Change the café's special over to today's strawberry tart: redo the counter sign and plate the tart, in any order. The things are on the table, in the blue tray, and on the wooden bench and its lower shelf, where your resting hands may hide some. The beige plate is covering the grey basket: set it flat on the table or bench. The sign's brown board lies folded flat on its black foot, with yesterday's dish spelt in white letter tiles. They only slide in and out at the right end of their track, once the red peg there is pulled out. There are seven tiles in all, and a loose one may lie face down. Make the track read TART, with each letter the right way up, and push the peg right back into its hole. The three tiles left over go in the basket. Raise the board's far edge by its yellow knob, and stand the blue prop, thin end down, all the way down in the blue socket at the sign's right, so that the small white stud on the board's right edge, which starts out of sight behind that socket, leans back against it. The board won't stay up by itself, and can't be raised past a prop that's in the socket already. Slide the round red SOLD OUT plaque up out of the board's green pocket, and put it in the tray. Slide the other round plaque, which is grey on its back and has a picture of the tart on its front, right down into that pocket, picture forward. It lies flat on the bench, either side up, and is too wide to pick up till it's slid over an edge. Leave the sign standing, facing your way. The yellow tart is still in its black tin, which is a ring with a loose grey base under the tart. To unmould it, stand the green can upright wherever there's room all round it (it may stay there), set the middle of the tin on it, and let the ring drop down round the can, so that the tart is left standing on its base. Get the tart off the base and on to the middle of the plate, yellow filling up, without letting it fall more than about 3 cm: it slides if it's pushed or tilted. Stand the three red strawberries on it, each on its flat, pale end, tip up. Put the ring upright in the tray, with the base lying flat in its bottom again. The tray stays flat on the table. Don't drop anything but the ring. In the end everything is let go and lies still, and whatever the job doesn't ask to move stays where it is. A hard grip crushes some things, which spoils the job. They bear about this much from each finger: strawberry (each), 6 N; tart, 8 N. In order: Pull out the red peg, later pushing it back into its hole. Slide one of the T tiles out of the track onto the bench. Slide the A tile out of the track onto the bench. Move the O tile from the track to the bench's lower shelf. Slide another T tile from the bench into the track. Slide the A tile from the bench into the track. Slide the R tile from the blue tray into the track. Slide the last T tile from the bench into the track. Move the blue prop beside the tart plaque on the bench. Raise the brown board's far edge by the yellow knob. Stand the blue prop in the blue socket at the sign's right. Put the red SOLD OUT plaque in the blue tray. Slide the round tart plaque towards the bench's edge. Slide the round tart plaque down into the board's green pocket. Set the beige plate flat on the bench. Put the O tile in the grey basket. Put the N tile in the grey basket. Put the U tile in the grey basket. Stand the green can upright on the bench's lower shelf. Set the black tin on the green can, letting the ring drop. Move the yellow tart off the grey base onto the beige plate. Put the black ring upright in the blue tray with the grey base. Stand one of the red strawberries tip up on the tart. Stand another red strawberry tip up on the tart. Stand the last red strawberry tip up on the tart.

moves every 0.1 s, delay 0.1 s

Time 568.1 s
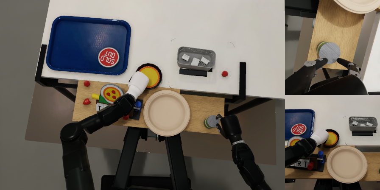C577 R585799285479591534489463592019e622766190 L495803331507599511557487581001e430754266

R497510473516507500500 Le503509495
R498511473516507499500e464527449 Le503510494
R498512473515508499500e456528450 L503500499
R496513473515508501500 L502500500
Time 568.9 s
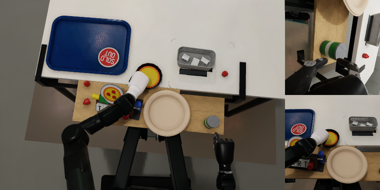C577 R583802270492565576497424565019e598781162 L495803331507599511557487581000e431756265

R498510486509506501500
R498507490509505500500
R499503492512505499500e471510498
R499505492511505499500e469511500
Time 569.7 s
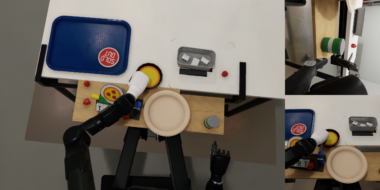C577 R583806261504539592502408539018e578788158 L495803331507599511557487581000e432758264

R498503505508503500500e479510515
R499498507510503499500e477511518
R500500506507503501500
R499498505503501501500
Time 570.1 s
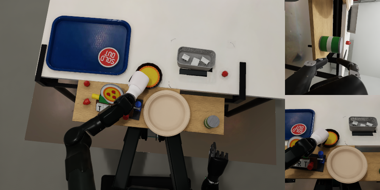C577 R582808262508528596501404528018e571791163 L495803331507599511556487582000e432759263

R500497502e501500502
R500498501
R500497501
R502496501
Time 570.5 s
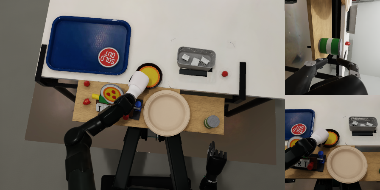C577 R581808263508527596503404527018e569792164 L495803331507599511557487581000e432760263

R501498500
hold
hold
hold
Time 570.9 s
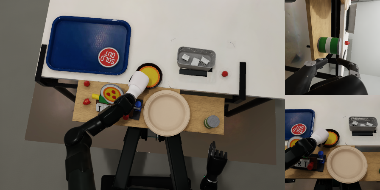C577 R582808263508527596502404527018e570792164 L495803331507599511557487581000e433760263

hold
R501500500498499500500
R502499499496499499500
R504498500493497499500
R505497500491496498500
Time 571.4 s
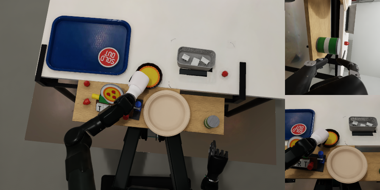C577 R582807264507530595501405530018e572791163 L495803331507599511557487581000e433760263

R509492501489494498500
R510488501487492498500
R515483502486492497500
R519480503484491496500e539482489
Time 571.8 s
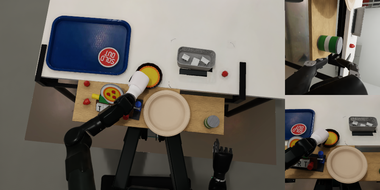C577 R585804265501544590497410544018e580788159 L495803331507599511557487581000e433760263

R521477505484491495500
R522475506485490495500
R520475507484490495500
R521475507484490494500
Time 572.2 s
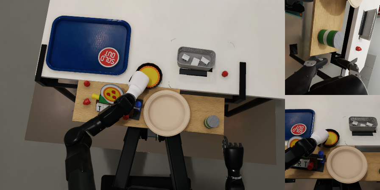C577 R594796267491566574488425565018e598779158 L495803331507599511557487581000e433760263

R520474508485489494500 Le501504497
R521475509484490494500e559455520 Le501505497
R521476509484490493500e558450523
R521477508484490492500
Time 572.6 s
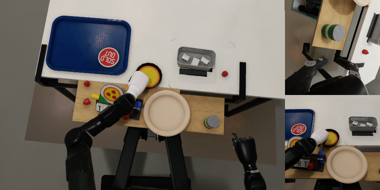C577 R602788269486581557477441578018e617765163 L495803331507599511556487582000e433761262

R518481507485490493500
R516482507486491494500
R514486506489493495500e528456522
R511488505491494495500e522459519
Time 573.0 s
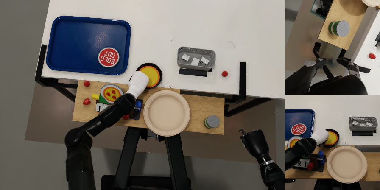C577 R607782272484591538466458584018e631750172 L495803331507599511557487581000e433761262

R507494502493496496500
R504496501495497497500
R501500499497498498500 L498494500
R500502499e505487504 L498487501
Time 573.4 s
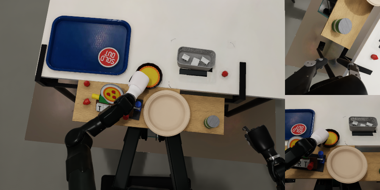C577 R609780272485594532462465585018e636740176 L495803331507599511556487582000e433761262

R500502499e505486503 L499478501
L500472502
L503466502502502499500
L507464499502504499500
